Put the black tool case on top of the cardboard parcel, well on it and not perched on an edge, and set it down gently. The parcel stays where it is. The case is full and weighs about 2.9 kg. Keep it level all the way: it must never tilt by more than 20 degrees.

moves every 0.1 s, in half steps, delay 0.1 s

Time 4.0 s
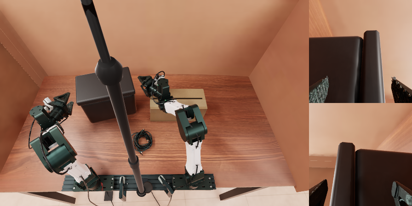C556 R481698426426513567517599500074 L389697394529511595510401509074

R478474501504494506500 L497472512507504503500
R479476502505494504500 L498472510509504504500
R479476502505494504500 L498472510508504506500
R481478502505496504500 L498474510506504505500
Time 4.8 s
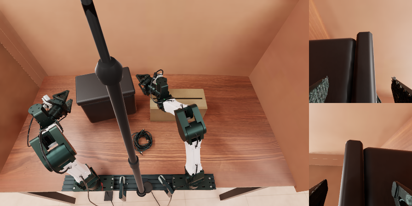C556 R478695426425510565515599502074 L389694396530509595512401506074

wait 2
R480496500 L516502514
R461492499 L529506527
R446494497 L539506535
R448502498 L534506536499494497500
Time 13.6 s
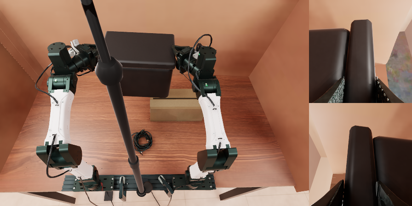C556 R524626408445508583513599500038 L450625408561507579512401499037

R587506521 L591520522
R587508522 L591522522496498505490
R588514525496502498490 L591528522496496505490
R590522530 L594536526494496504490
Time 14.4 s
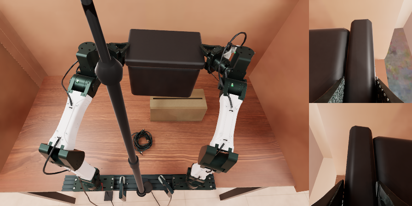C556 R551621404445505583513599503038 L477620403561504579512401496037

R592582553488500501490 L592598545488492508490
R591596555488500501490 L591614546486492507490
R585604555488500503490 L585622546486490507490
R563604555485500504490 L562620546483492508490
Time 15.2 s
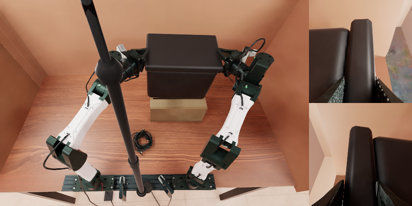C556 R569627405444502583514599507038 L495626403561501580511401493037

R535608545482500505490 L535620538482492511490
R531614543484500506490 L530626536484492510490
R534630540486500507490 L535642534486492511490
R533628539484500506490 L531640532483492512490
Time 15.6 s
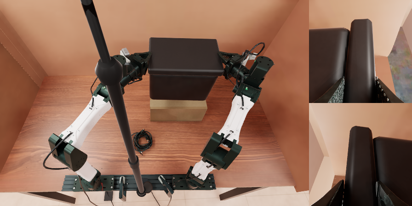C556 R572632406444502583515599507038 L498632404560501580511401493037

R526620534481500507490 L525630527482492511490
R519598531485500504490 L519612526484492510490
R517594530487500505490 L517610525487492509490
R518600528487500505490 L516614523487492509490
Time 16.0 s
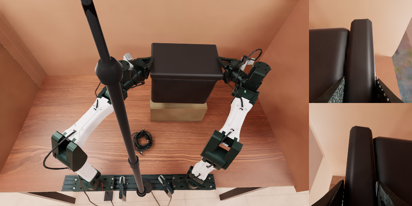C556 R574639407444503582514599506038 L500639405560503580511401495037

R516602527486500507490 L514616522486492511490
R515600525484500506490 L510612520486492511490
R515596525486500507490 L509610519486492511490
R514592522487500505490 L508608517487492509490
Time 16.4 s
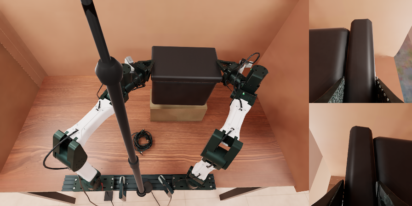C556 R574645407444504582514599505038 L501644405560503580511401495037

R514592522487500505490 L506608516487492509490
R512590521487500505490 L506608516487492509490
R512586521486500507490 L504604515486492511490
R511584518486500507490 L505602513486492511490
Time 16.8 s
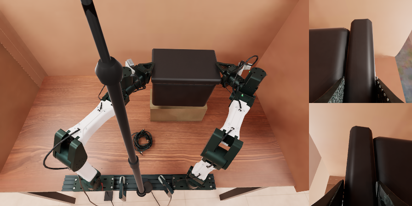C556 R575648408444504582514599505038 L501648406560503580511401495037

R511584518486500507490 L505602513488492512490
R511582518486500507490 L503602512488492512490
R511582518486500507490 L503598512486492511490
R509580518486500507490 L503596512488492512490
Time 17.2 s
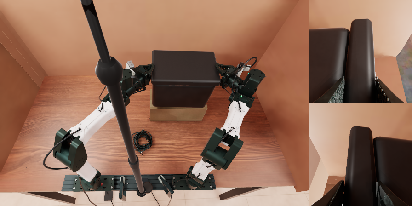C556 R575650408444504582515599505038 L501650406560503580511401495037

R509576518488500508490 L503592512488492512490
R509572518488500508490 L503590512488492512490
R509568518486500507490 L503586512488492512490
R509568518486500507490 L503586512487492509490
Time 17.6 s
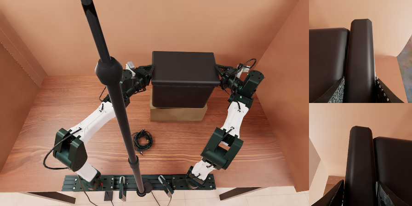C556 R575652408443504582514599505038 L501651406560503580511401495037

R509568518487500505490 L503586512487492509490
R509564518487500505490 L503586512489492510490
R510554516489500506490 L501576512489492510490
R510548516489502506490 L504566511489494510490
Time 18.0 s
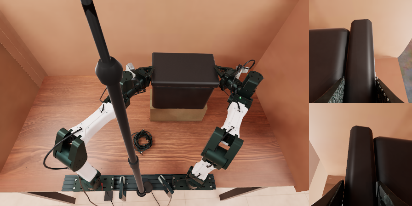C556 R575654408443504582515599505038 L501654406559503580510401496037

R510548516489502506490 L505564509488496512490
R511546514489502506490 L506562507488498512490
R511546514489502506490 L506560507491498511490
R511544514489502506490 L506558507491500511490
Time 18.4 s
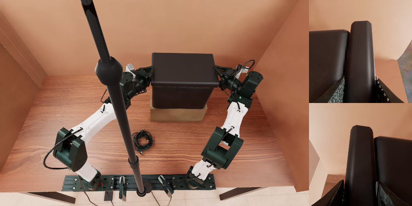C556 R575654408442504582515599506038 L501654406557503582510401496037

R511544514489502506490 L506558507489502510490
R511542514489502506490 L506556507488502512490
R511542514489502506490 L506556507489502510490
R511542514489502506490 L506554507489502510490
R505518504494502504514 L497530507495502506514
R498494495500500500509 L487508509500500500510
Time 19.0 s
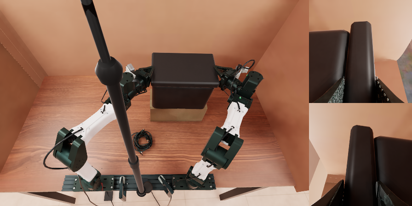C556 R575654408442504582515599506038 L501654406557502582510401496038

R508496497500500500515 L481508509500500500515
R521498498495502506506 L475508506496500498507
R539500496491504509524 L458510500494498499524
R551504495491506511521 L446508497494498499521
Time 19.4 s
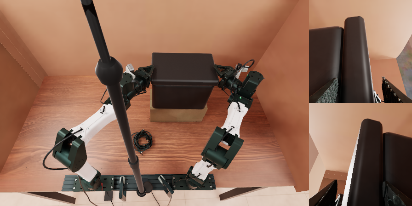C556 R574653407440503580519597511058 L500654405558501581511401493057

R555506495488508512511 L447506495495496497511
R549508494488506512519 L454504494495496497520
R541506492488506512519 L460508495495496497519
R536506493488506512510 L461508498494496499510
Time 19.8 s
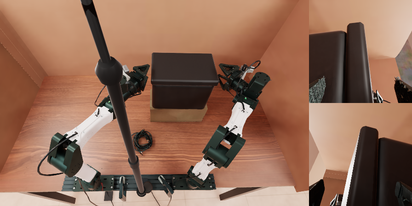C556 R580653405440503580520597511086 L495654403559500581510401493086

R536506494488506512500 L463508498494496499500
R535506496488506512500 L465506499495496497500
R534508498488508512500 L467508500492496498500
R532508497489508515500 L468510503492494498500
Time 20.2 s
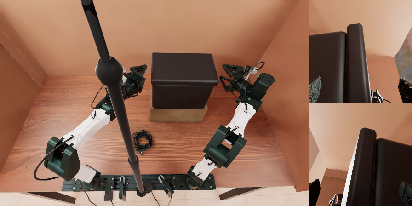C556 R583653403439503579520597512091 L492653401559500581510401492091

R529506498489508515500 L470510504492494498500
R526510501486508516500 L473512505492494498500
R522514504483508518500 L478512510492494498500
R522514506483508518500 L479514512492494498500
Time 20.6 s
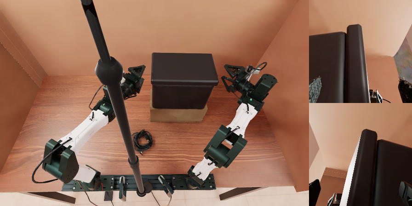C556 R584652402439502579522597514091 L490653399559500581510401492091

R522512506484508517500 L479514512492494498500
R522510506484510517500 L479514512492494498500
R517506506490508513500 L484510510495496497500
R513500506493506510500 L491506505495498497500
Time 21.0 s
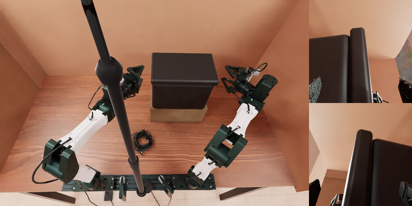C556 R585653402439503580518598509091 L488654400558501581511401494091

R509500504495506506500 L497504503
R507502503496504505500
R504500502
hold
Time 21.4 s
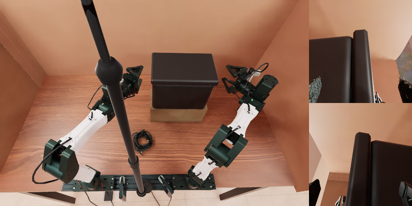C556 R587654403441503581514599506091 L488655401557503582510401496091

hold
hold
hold
hold
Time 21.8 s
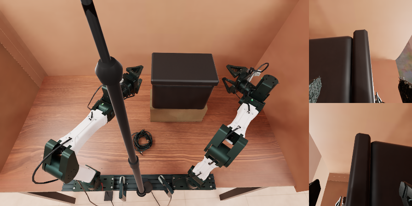C556 R587654403441504581514599506091 L488655401557503582510401496091

hold
hold
hold
hold
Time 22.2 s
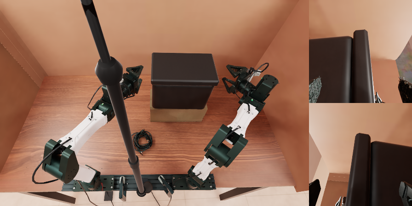C556 R587654403441504581514599506091 L488655401557503582510401496091

hold
hold
hold
hold
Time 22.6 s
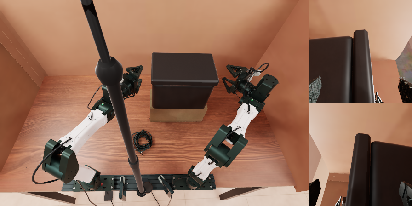C556 R587653403441504581514599506091 L488655401557503582510401496091

hold
L500496500
hold
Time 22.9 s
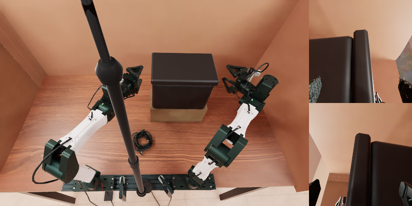C556 R587653403441504581514599506091 L488655401557503582510401496091

done
